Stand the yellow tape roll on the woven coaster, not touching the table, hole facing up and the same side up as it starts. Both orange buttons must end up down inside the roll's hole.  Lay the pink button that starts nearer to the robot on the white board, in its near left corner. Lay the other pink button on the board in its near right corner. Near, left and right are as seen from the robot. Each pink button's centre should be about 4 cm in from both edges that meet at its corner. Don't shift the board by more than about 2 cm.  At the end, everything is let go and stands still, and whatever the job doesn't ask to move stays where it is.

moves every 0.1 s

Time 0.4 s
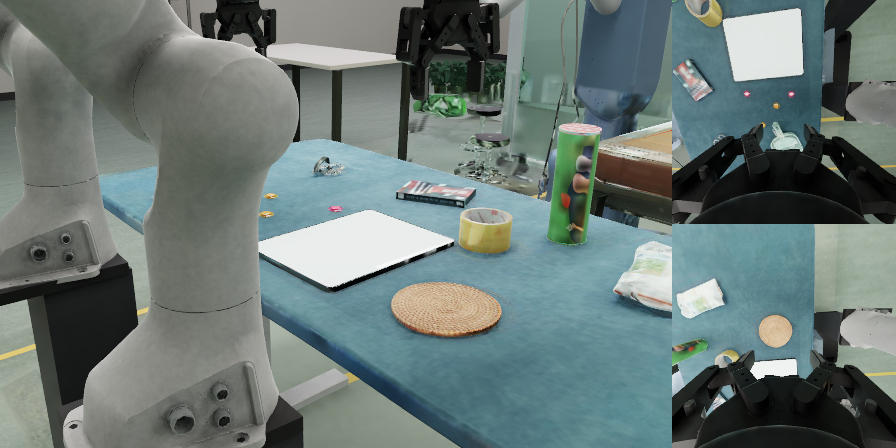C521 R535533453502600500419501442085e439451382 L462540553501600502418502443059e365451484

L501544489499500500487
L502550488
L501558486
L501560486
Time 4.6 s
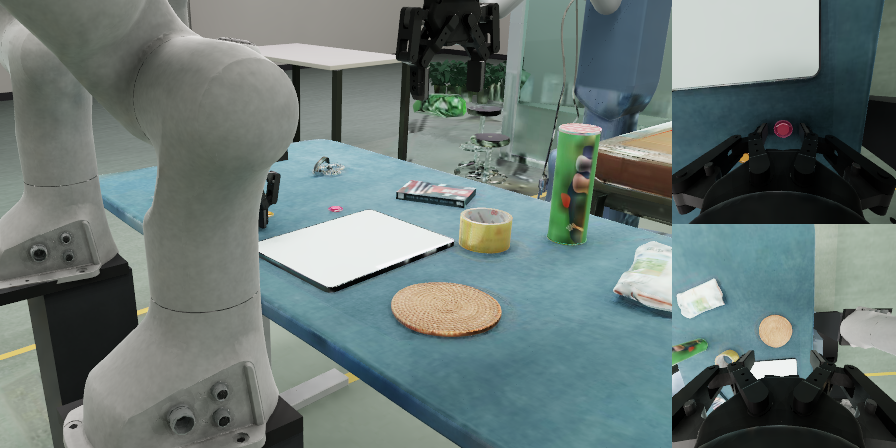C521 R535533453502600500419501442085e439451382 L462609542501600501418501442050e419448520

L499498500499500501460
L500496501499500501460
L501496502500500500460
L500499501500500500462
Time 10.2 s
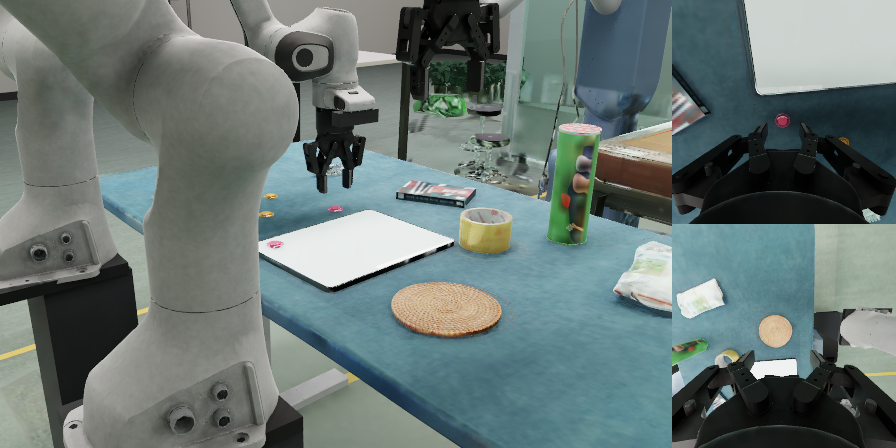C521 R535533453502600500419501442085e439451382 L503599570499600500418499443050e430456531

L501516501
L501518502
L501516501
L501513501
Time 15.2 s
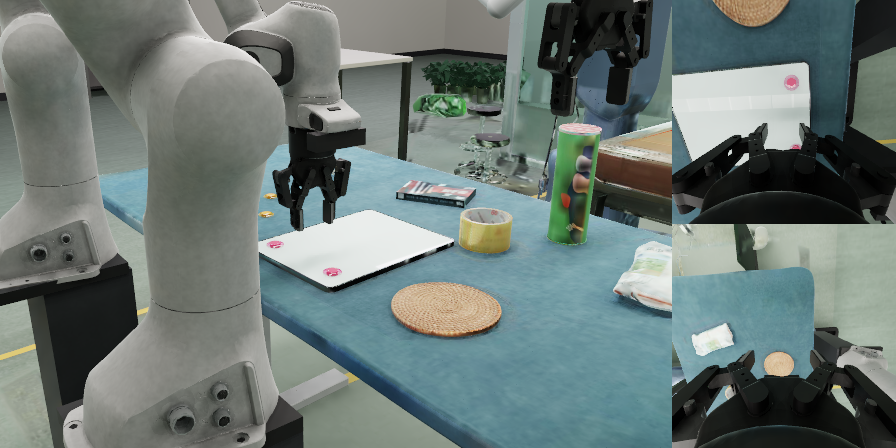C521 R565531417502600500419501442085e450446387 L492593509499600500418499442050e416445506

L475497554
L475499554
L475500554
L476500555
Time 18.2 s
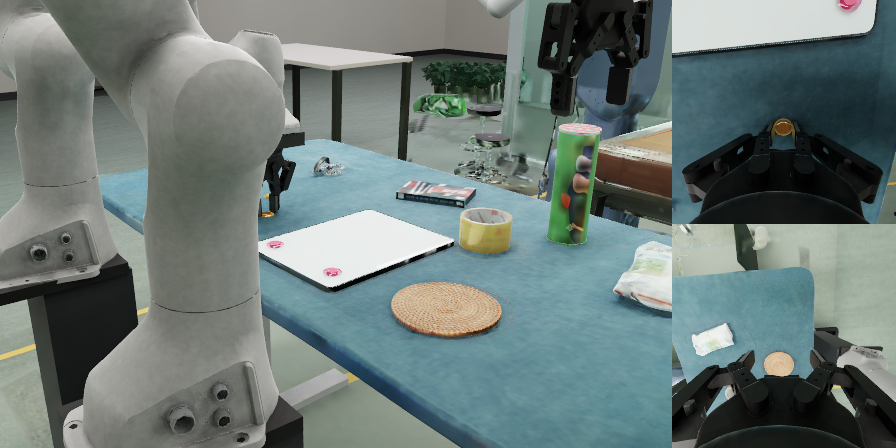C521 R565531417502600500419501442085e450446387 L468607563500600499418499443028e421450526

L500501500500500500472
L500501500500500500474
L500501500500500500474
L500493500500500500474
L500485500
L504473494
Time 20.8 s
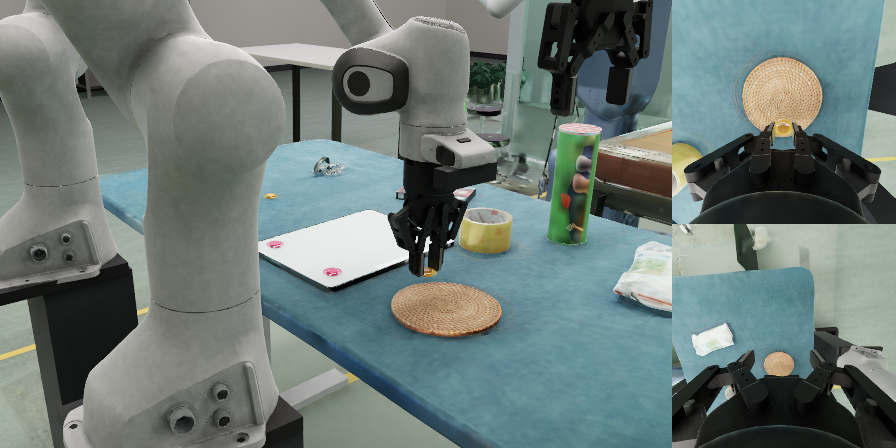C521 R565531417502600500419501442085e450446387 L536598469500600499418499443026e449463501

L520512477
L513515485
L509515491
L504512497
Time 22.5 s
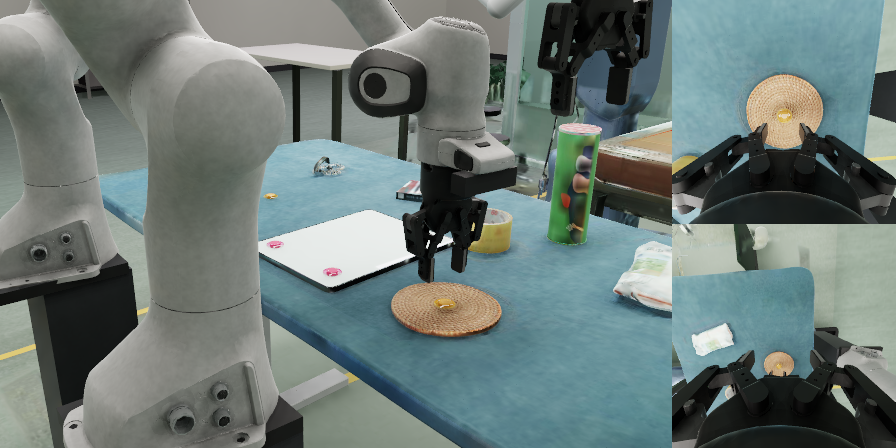C521 R565531417502600500419501442085e450446387 L539596466500600500415500447050e449464500

L476482540499510500500
L470490550499510500500
L469493551500510500500
L468497551500510500500
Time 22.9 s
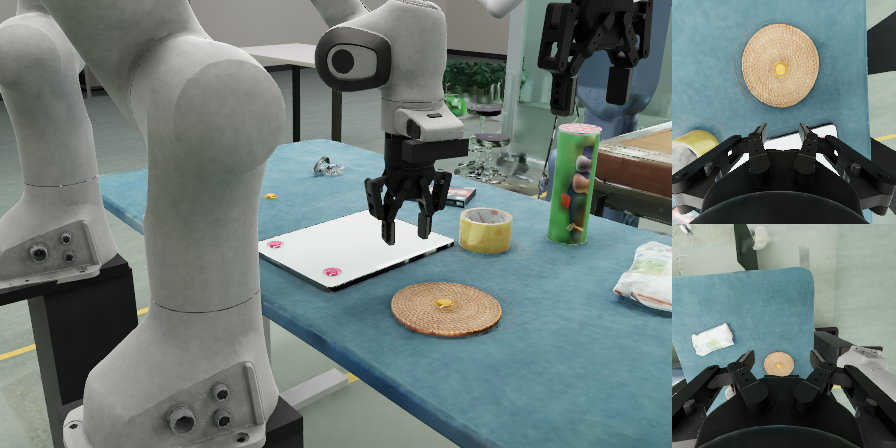C521 R565531417502600500419501442085e450446387 L527591487499600500408499460050e439456507

L469498551499510500500
L468500552499510499500
L469500552499510499500
L469500552500510500500
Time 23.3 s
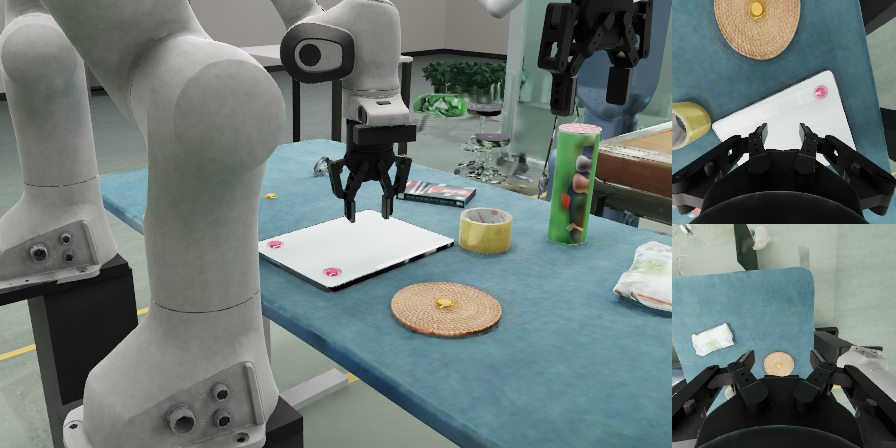C521 R565531417502600500419501442085e450446387 L514591510499600500403499475050e429450511

L469499552500510500500
L470499552500510500500
L469500552499511499500
L469500552499511499500
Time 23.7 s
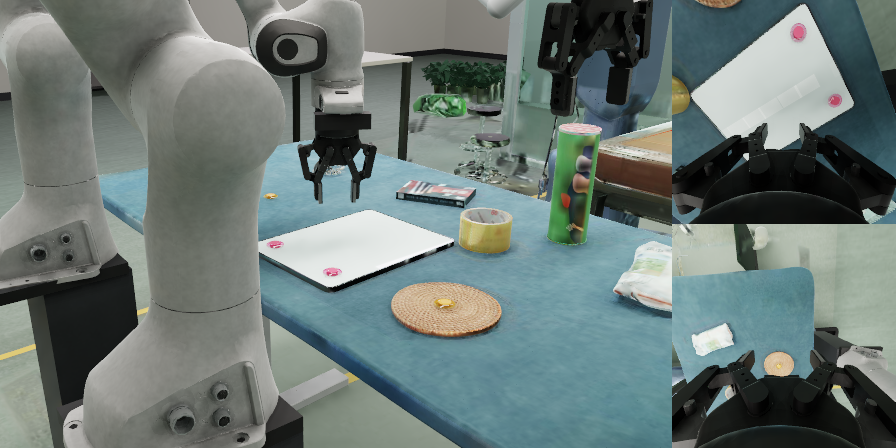C521 R565531417502600500419501442085e450446387 L501591533499600500400499491050e421448514

L469500553500510499500
L469499552500510500500
L471499552500510500500
L470500553500510500500
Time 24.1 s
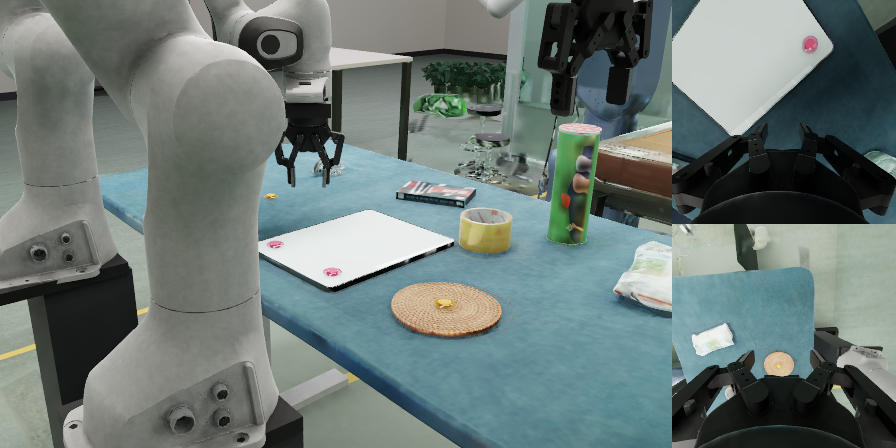C521 R565531417502600500419501442085e450446387 L488591556500600500400500506050e416447518

L469500552500510500500
L470501551500510500500
L471501551500511500500
L475503547499510500500
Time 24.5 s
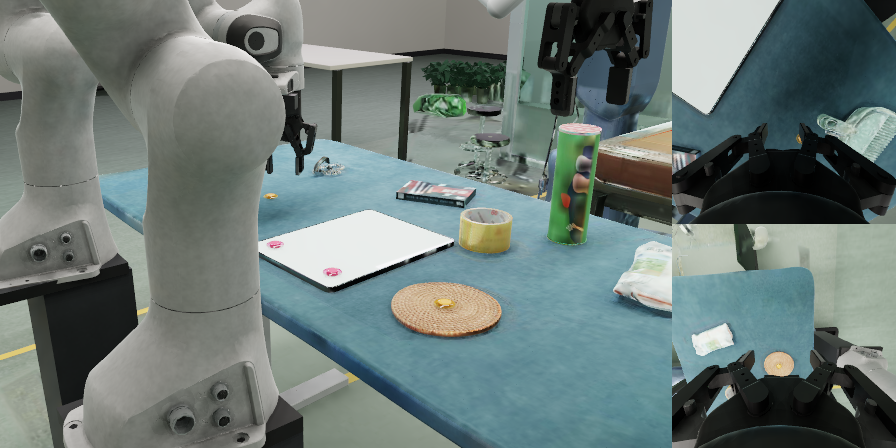C521 R565531417502600500419501442085e450446387 L475591578500600500402500521050e414447523

L478504541499508500500
L484505531500504500500
L487506525
L492507515
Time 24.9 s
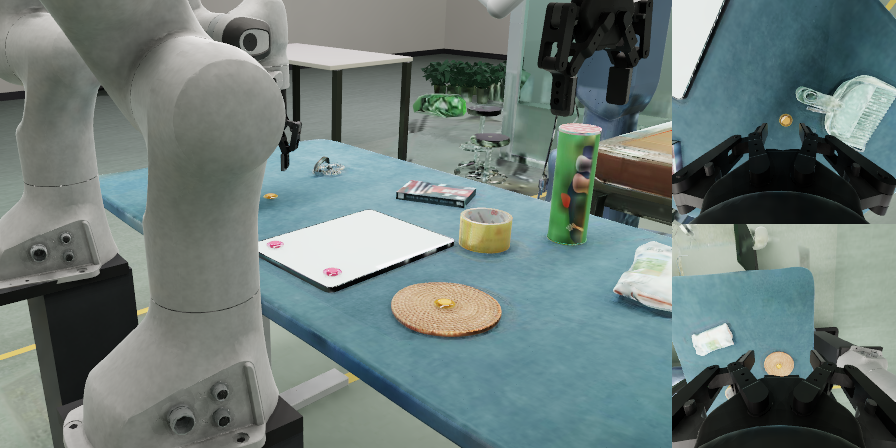C521 R565531417502600500419501442085e450446387 L468593591500600500403500526050e415449529

L496508509
L500505503
L501502501
hold
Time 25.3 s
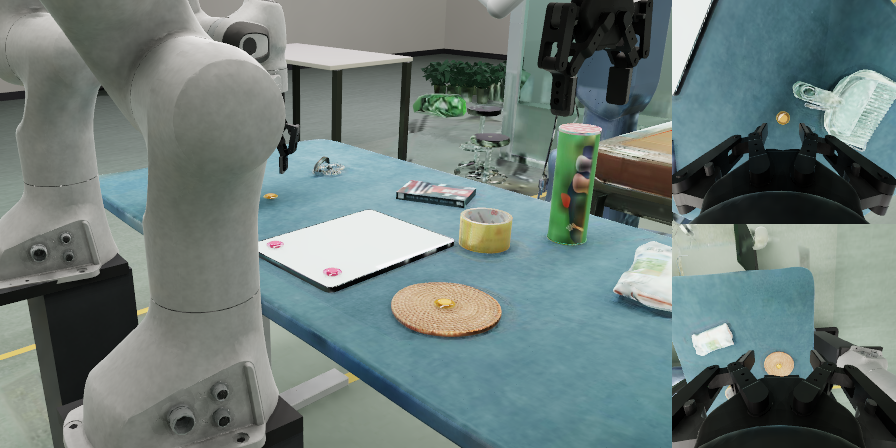C521 R565531417502600500419501442085e450446387 L468595592500600500403500526050e416450531

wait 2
L500506500
L500512500
L500520500
L500522500
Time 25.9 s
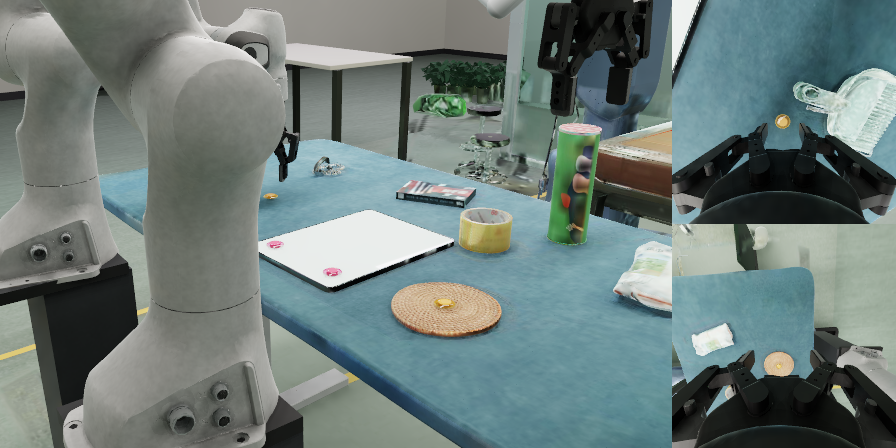C521 R565531417502600500419501442085e450446387 L468600592500600500404500526050e418452534

L501521501
L501518501
L501513501
L500509501
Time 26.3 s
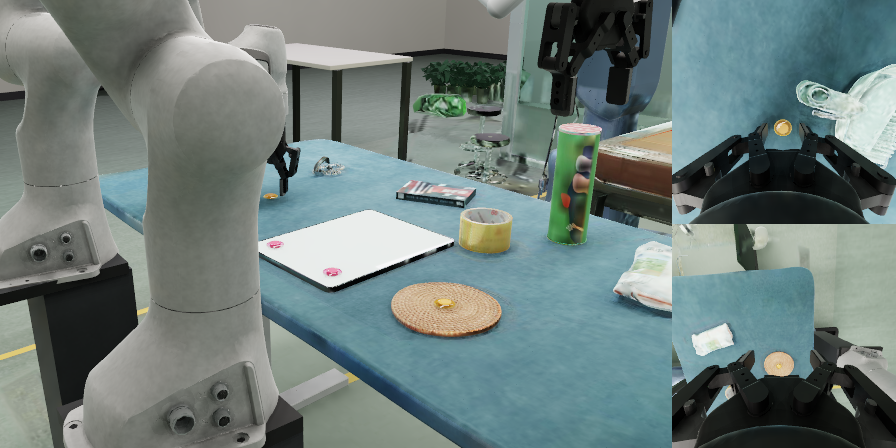C521 R565531417502600500419501442085e450446387 L468607591500600500404500526050e422455539

L500504502500500500460
L500501501500500500460
L500500501500500500460
L500500500500500500462
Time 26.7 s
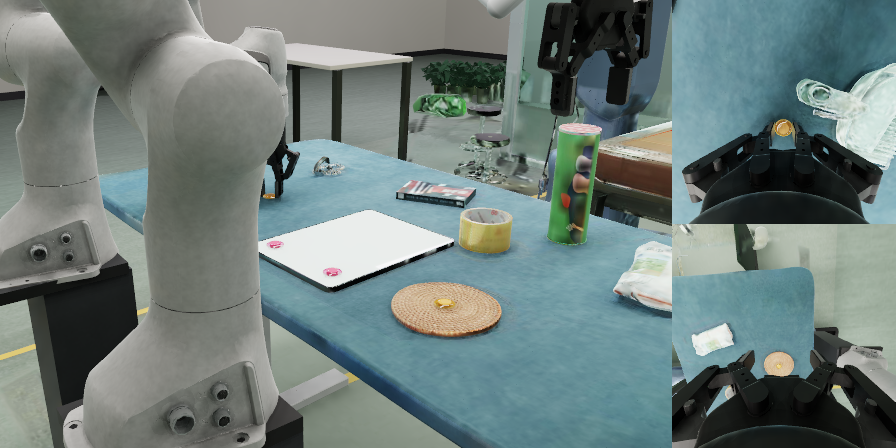C521 R565531417502600500419501442085e450446387 L468608592500600500404500526028e422456539

L500500500500500500471
L500500500500500500473
L500500500500500500473
L500492500500500500473
L500484500
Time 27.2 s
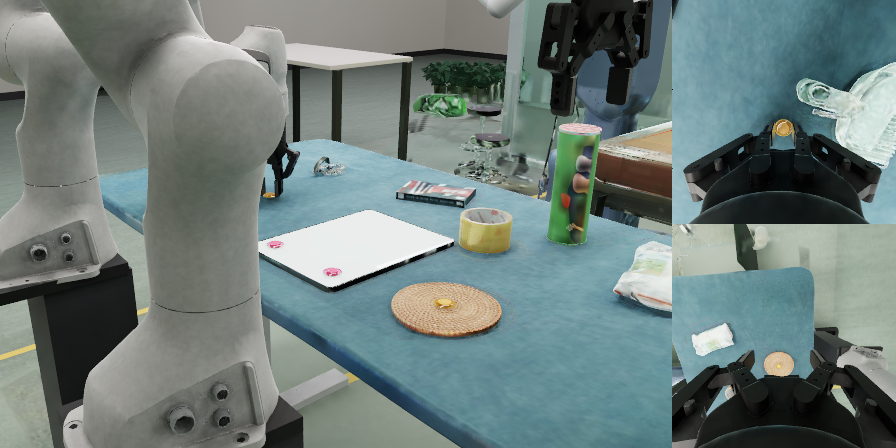C521 R565531417502600500419501442085e450446387 L468606592500600500404500526027e421455538

L500471500
L499464499
L508468482
L518475466
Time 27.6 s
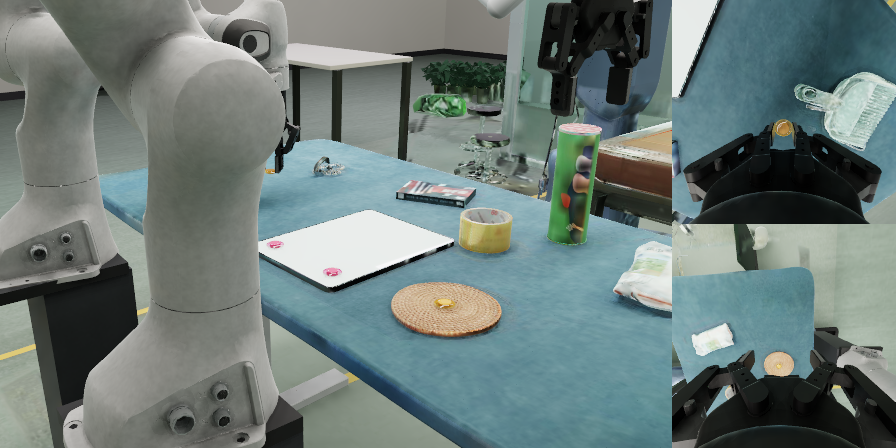C521 R565531417502600500419501442085e450446387 L470593588500600500404500527027e415449529

L529489448
L531496445
L530501444
L531501445
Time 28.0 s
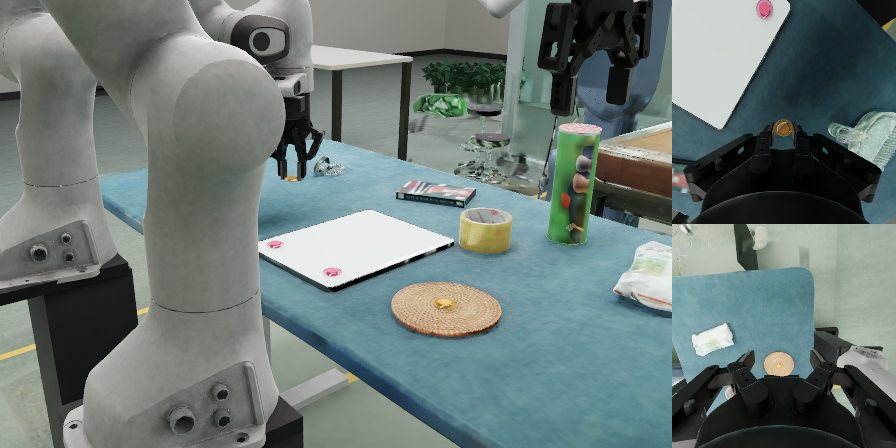C521 R565531417502600500419501442085e450446387 L483591565500600500404500527027e415447520

L531500445
L531501445
L531501445
L532502446
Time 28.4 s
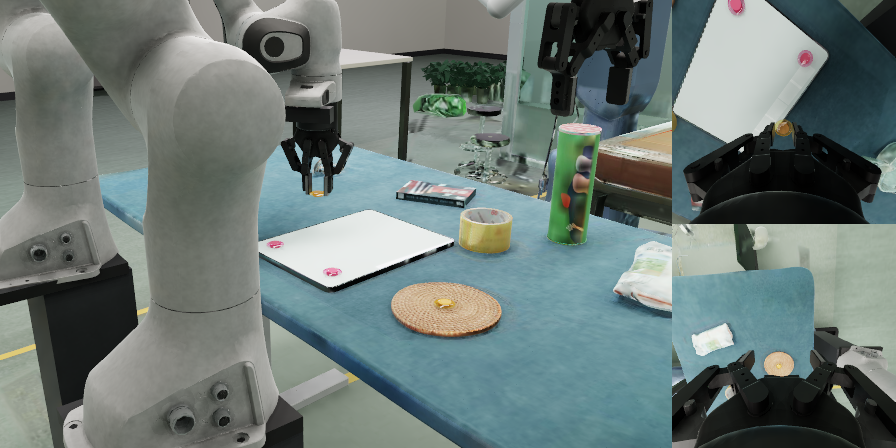C521 R565531417502600500419501442085e450446387 L496591541500600500404500527027e419447515

L533502446
L532502446
L532501446
L532501446
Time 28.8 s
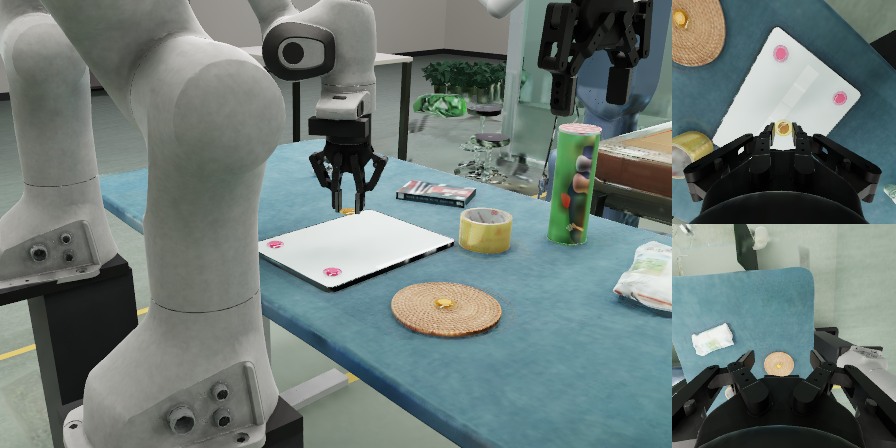C521 R565531417502600500419501442085e450446387 L510592517500600500404500527027e426449512

L532502446
L532502446
L533502446
L533501446
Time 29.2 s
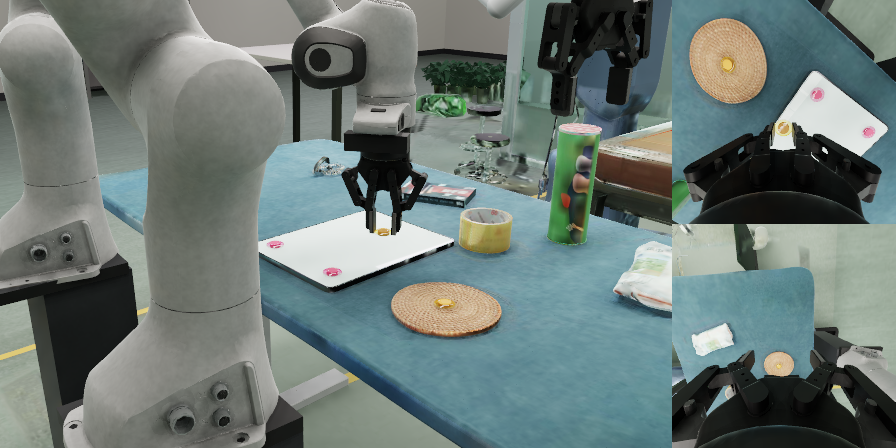C521 R565531417502600500419501442085e450446387 L523592493500600500404500527027e435454509

L531503448
L530504450
L527507457
L525509460
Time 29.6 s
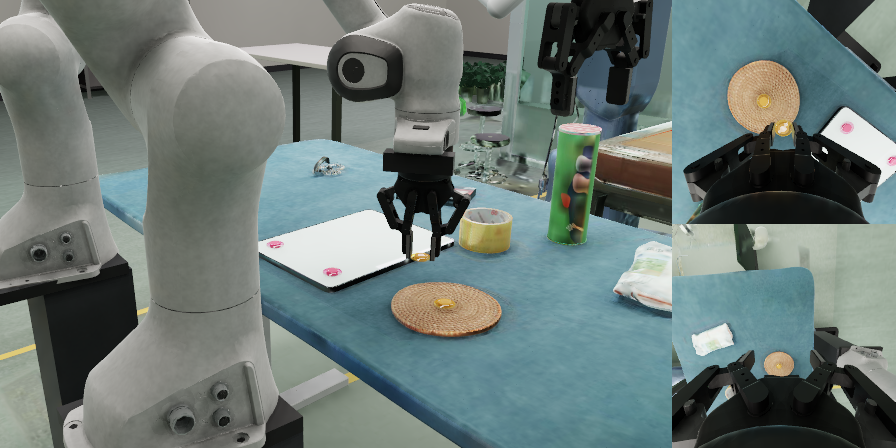C521 R565531417502600500419501442085e450446387 L534594472500600499404500526027e446461505

L520512469
L517515474
L511517484
L508519490
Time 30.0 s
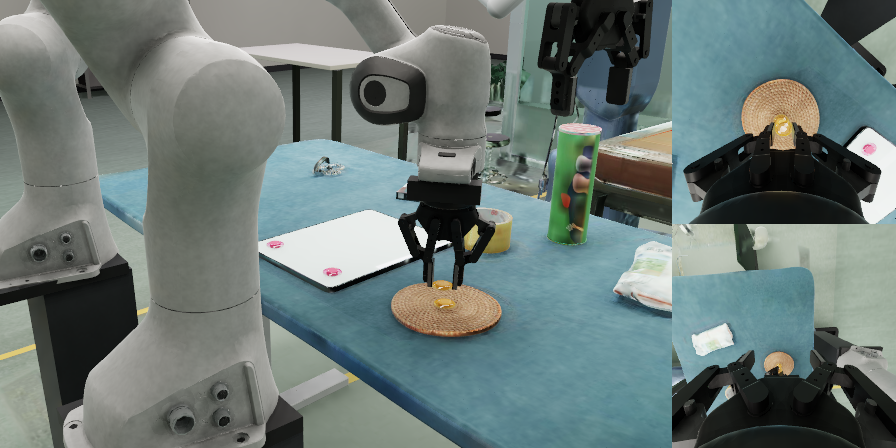C521 R565531417502600500419501442085e450446387 L540600463499600500404499526027e453468501

L504514497
L503510499
L501504500500500500523
L501501499500500500523
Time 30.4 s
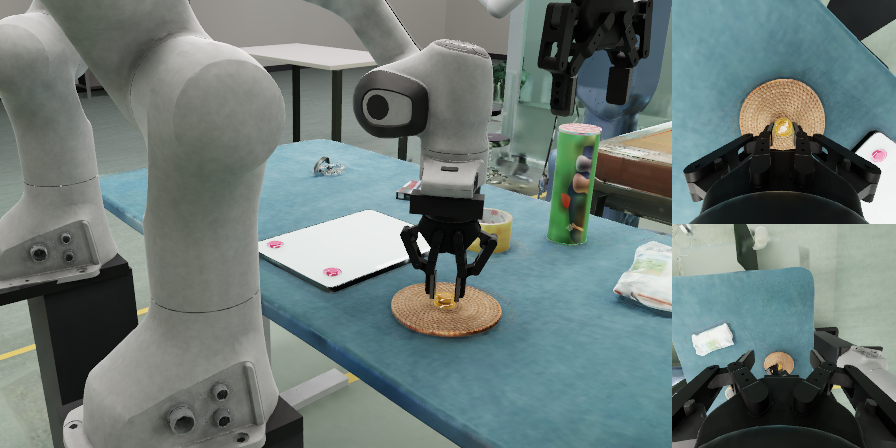C521 R565531417502600500419501442085e450446387 L541604462499600500404499526030e455470501

L501500499500500500523
L500500499500500500516
L500501499500500500507
hold
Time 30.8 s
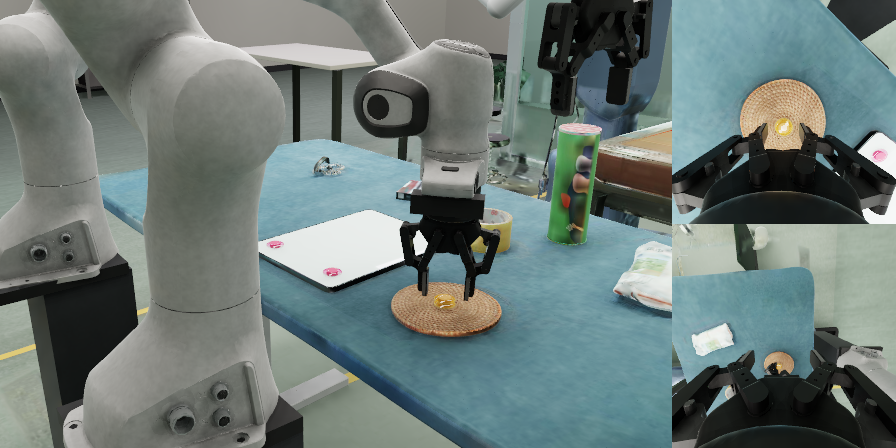C521 R565531417502600500419501442085e450446387 L541604462499600500404499526050e455470501

hold
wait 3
L500492500
L500484500
L496471504
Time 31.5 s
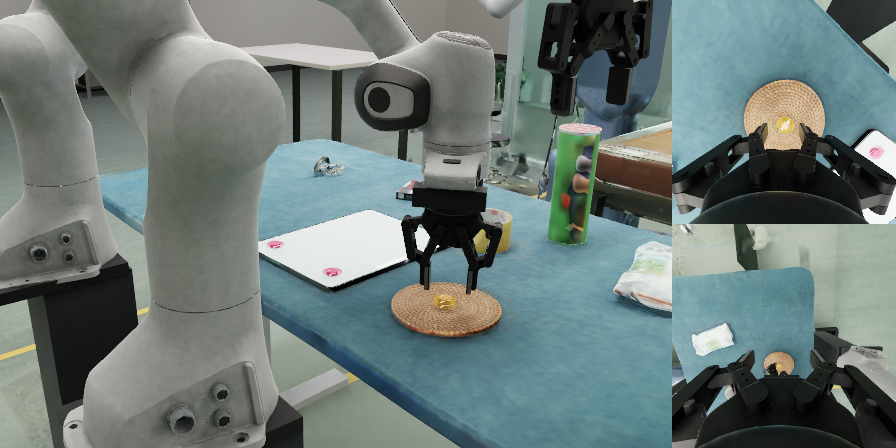C521 R565531417502600500419501442085e450446387 L541600462500600500403500526050e453468501

L491464507
L480462521500500501535
L471464531500500501535
R499503507500500500460 L462469541499500500532
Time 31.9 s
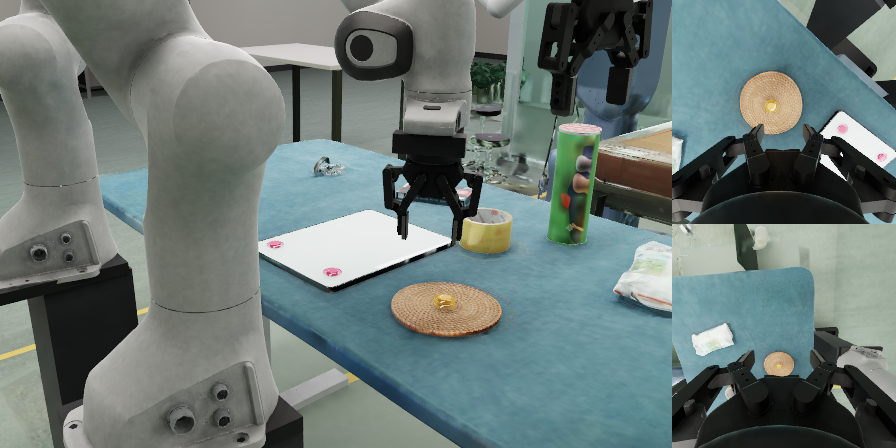C521 R565531417502600500419501442083e450446387 L533584472499600500403499526066e440457503

R499506514500500500460 L459472543499500500524
R499512526500500500460 L457476544499500500515
R500515532500500500468 L457478544500501500506
R499519543500500500478 L457480545
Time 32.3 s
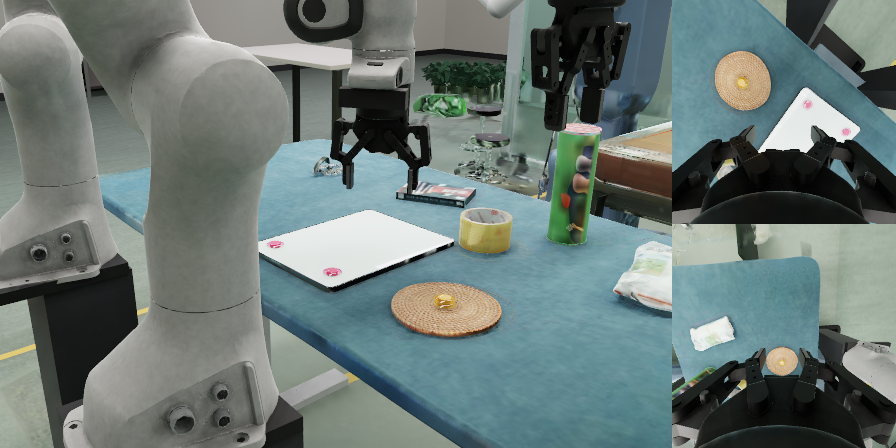C521 R565535429501600499419501441047e454445390 L516574491499600500403499526085e419447504

R499521549500501500488 L456481546
R498524556 L457481546
R499526557 L457481545
R499525558 L461483540
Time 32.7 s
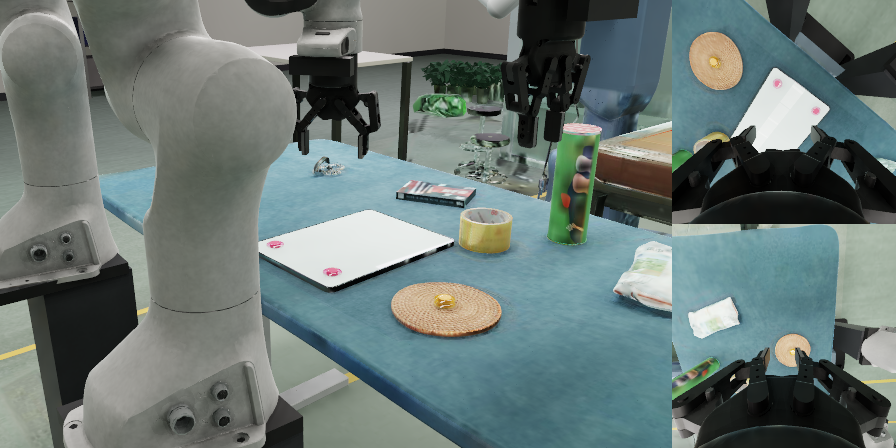C521 R563546452501600499419501442040e464443397 L499566511499600500403499526085e399443500

R499524558 L465484536
R499524558 L472488529
R499525559501500501500 L477490524
R500525559 L484494515
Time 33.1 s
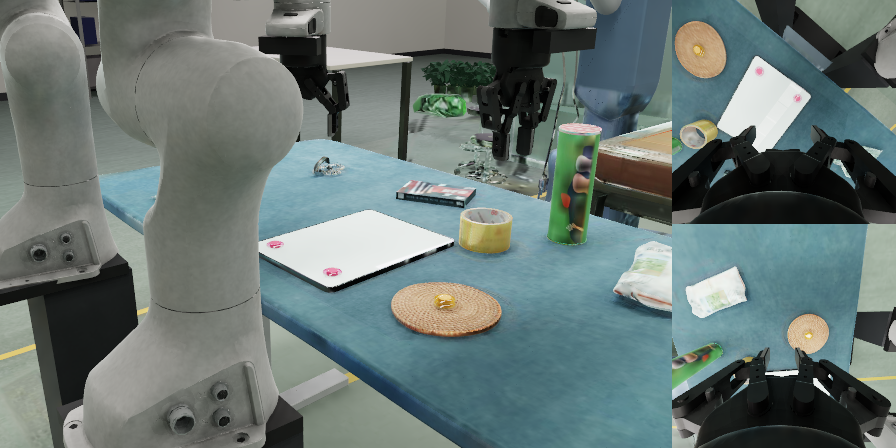C521 R562556477501600500419500441040e477443410 L489561523500600500403500526085e387443497

R500525558 L489496510
R499526558 L495499504
R498527557 L497500502
R500531555 L498501501
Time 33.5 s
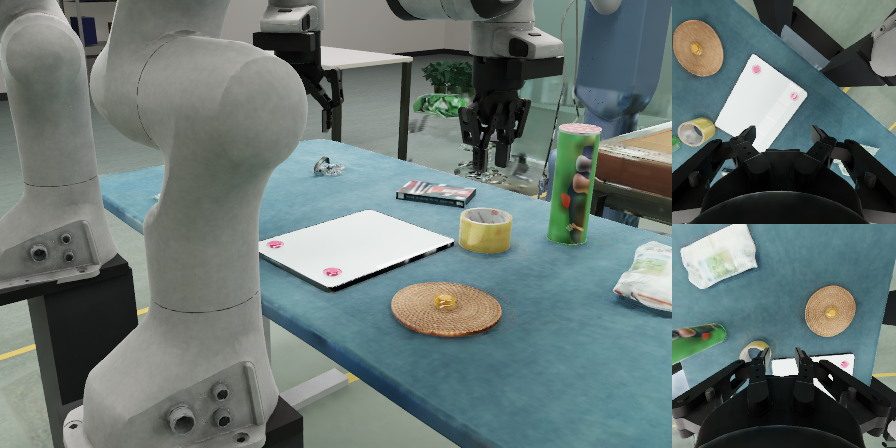C521 R561568501500600500419500441040e489448425 L487560524500600500404500526085e385443496

R501533553 L498501500
R501535544
R500534537
R501530522
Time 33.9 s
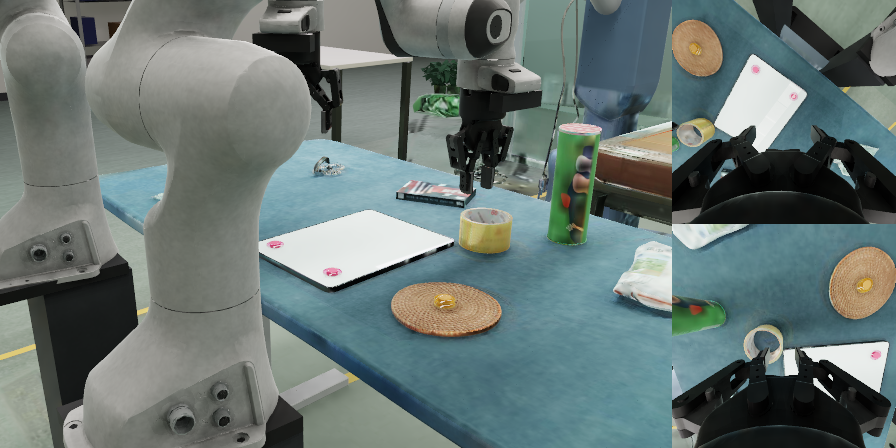C521 R561583518500600500419500441040e498457439 L487560524499600500404499526085e385443496

R502527514
R502519505
R501513502
R500505501
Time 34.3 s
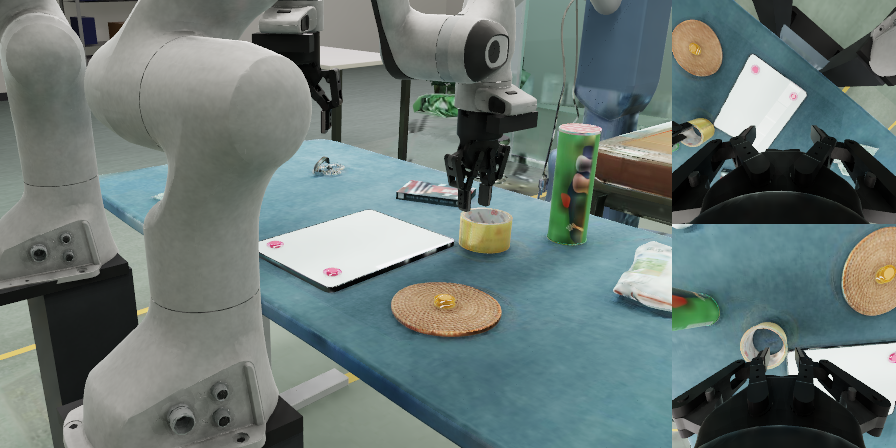C521 R561590520500600500419500441040e501461443 L487560524499600500404499526085e385443496

hold
hold
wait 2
R500506499
R499511498
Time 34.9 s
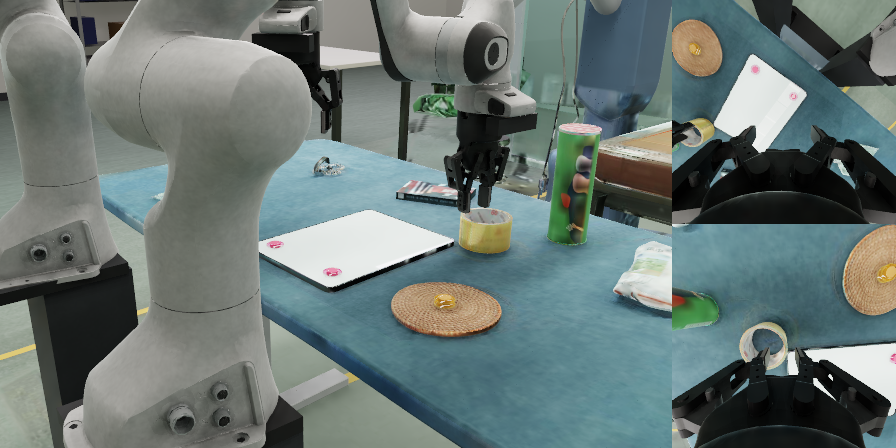C521 R561591520500600500419500442040e502461444 L487560524499600500404499526085e385443496

R499517498
R499519499
R500518500
R500517500
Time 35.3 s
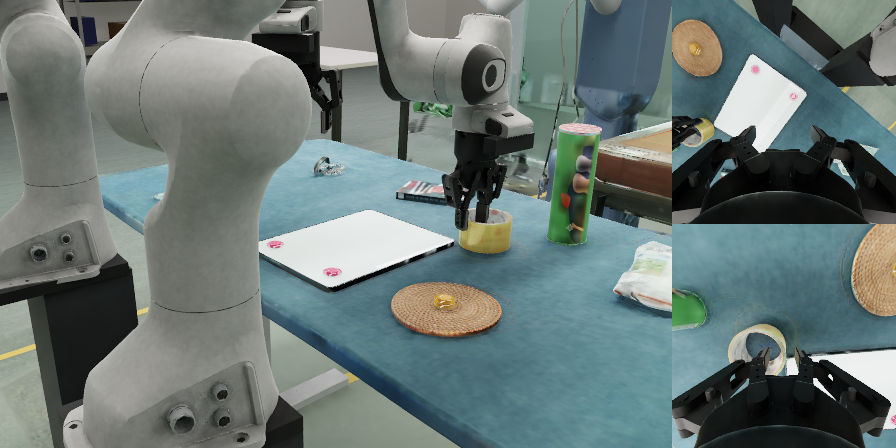C521 R560599520500600500419500442040e504464446 L487560524499600500404499526085e385443496

R500511500
R500507500
R501502501500500500460
R501501500500500500460
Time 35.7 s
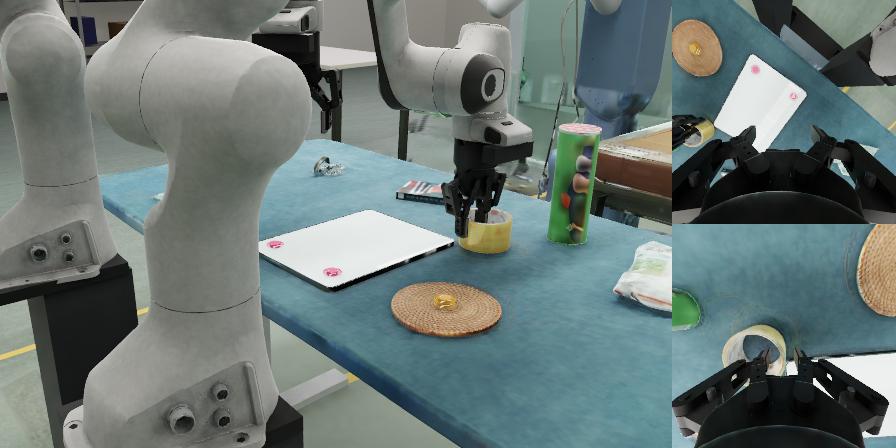C521 R560602520500600500419500442032e505465447 L487560524499600500404499526085e385443496

R501500500500500500463
R500500500500500501473
R500500500500500501482
R500500500500500501491
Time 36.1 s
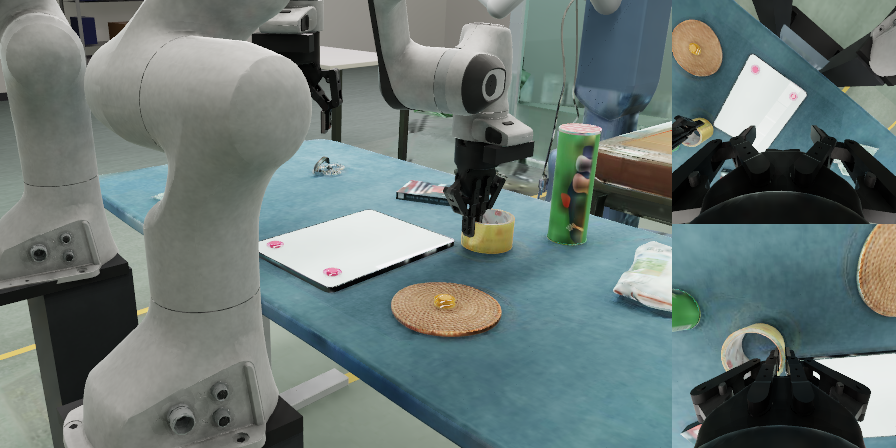C521 R561602520500600500419500442008e505465447 L487560524499600500404499526085e385443496

R500500501500500500492
R499500501500500500492
R499493500
R500486500
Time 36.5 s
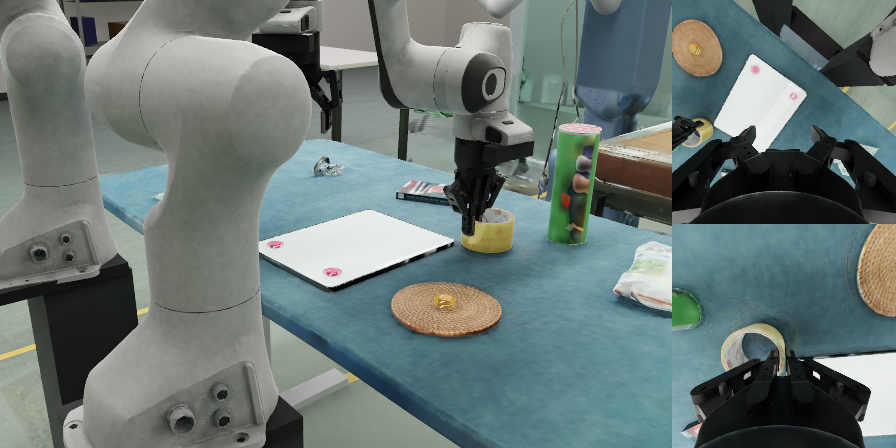C521 R561600520500600500419500441008e504465446 L487560524499600500404499526085e385443496

R496478491
R491475482
R484482465
R481488456
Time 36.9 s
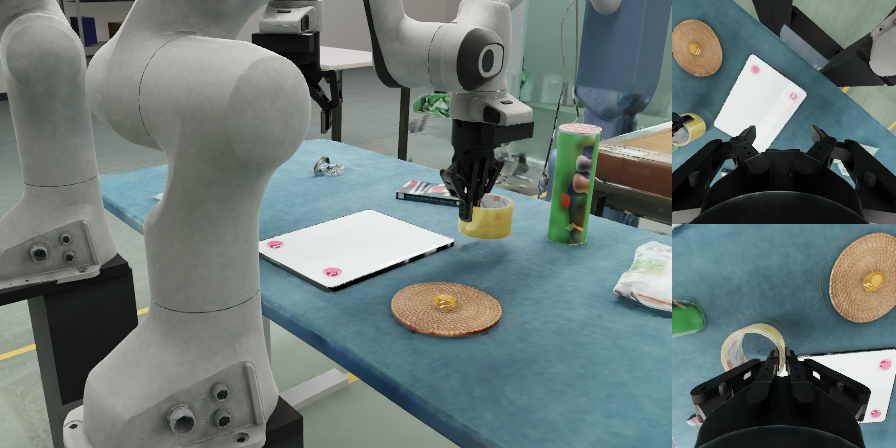C521 R557592510500600499419499442008e499457439 L487560524499600500404499526085e385443496

R477495447
R476497445
R475497443
R476497444
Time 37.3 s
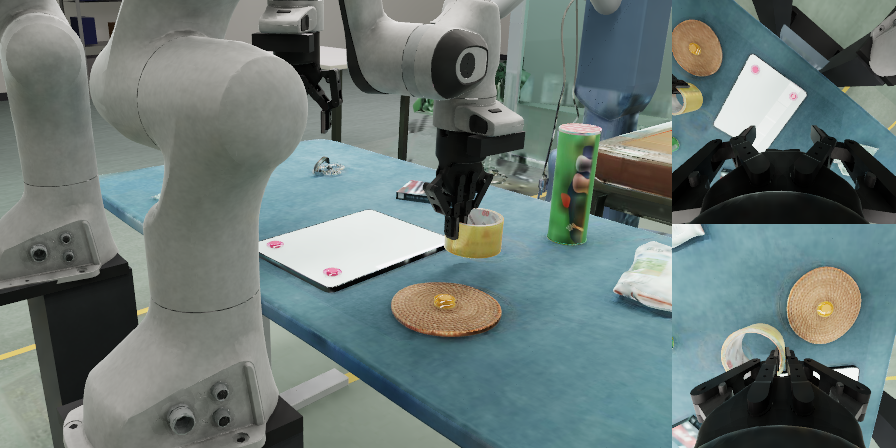C521 R547591487500600499419499442008e490449426 L487560524499600500404499526085e385443496

R476497445
R476498446
R479499452
R482500457
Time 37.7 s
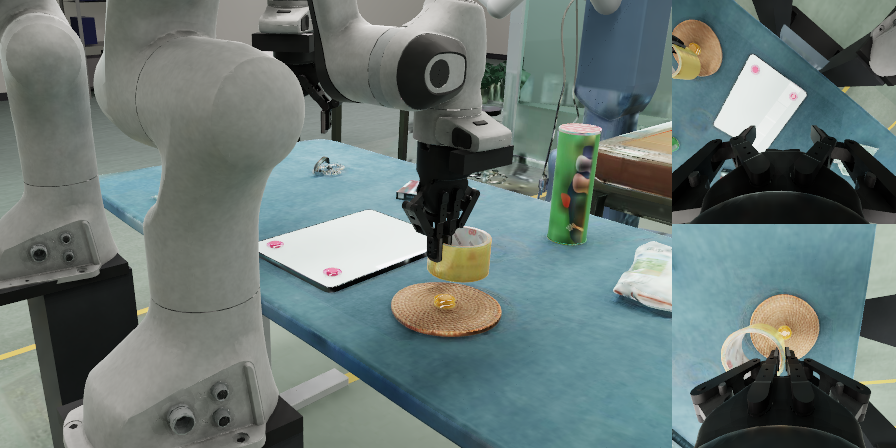C521 R537591466500600499419499442008e480444414 L487560524499600500404499526085e385443496

R486503468
R488505473
R494506485
R498507492
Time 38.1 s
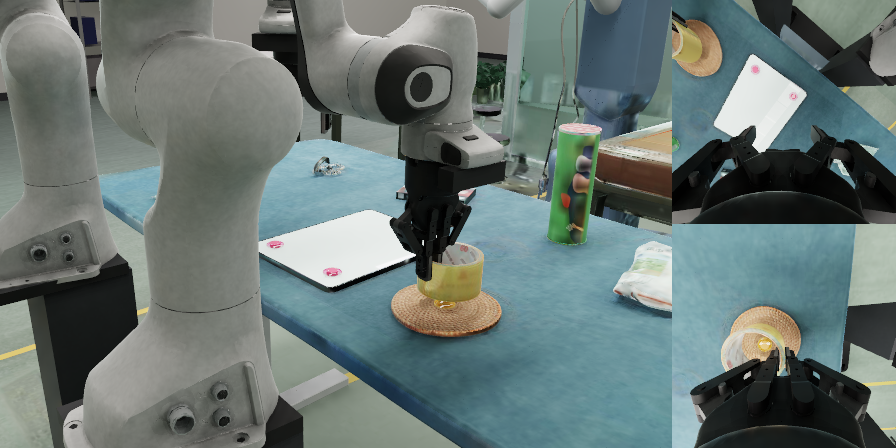C521 R533593457500600500419500442008e476443410 L487560524499600500404499526085e385443496

R500504498
R500502499
hold
hold
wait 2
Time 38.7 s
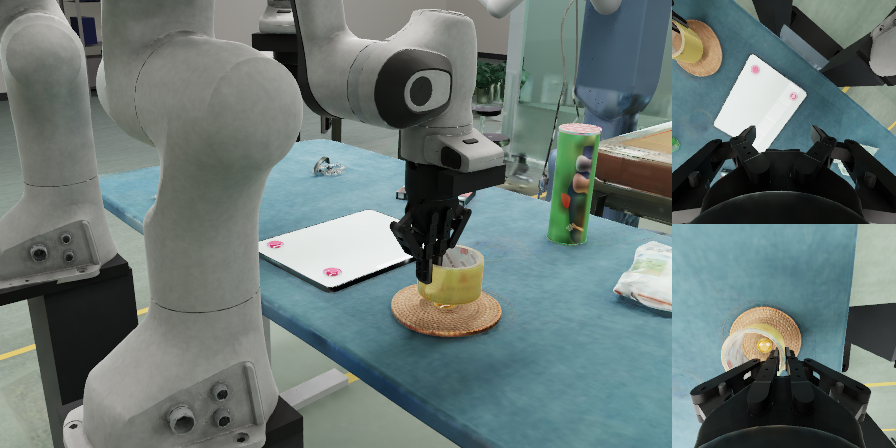C521 R533594457500600500419500442008e477443411 L487560524499600500404499526085e385443496

R500505500
R500510500
R500515501
R501515502
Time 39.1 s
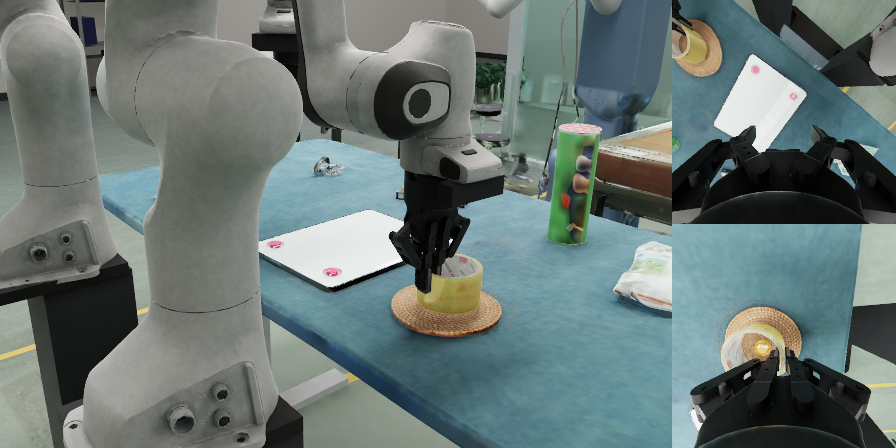C521 R533598456500600500419500442008e480444414 L487560524499600500404499526085e385443496

R501510502
R501507502
R500503501500500500524
R500502501500500500524
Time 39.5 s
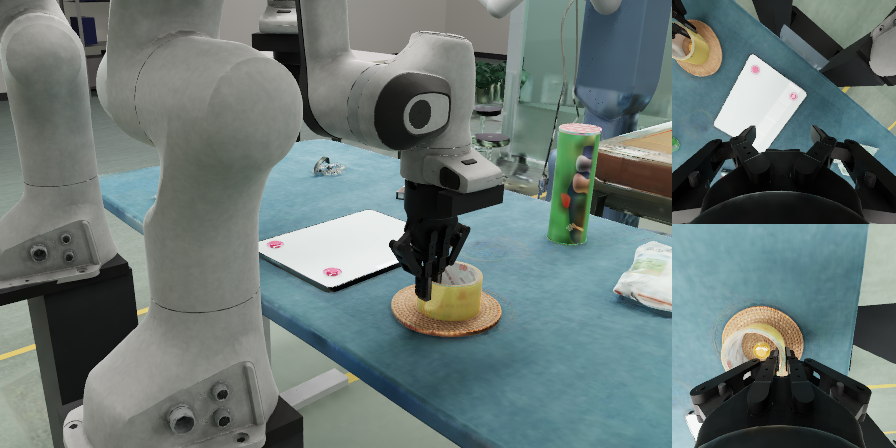C521 R533600457500600500419500442014e483445416 L487560524499600500404499526085e385443496

R500501502500500500523
R500501501500500500514
hold
hold
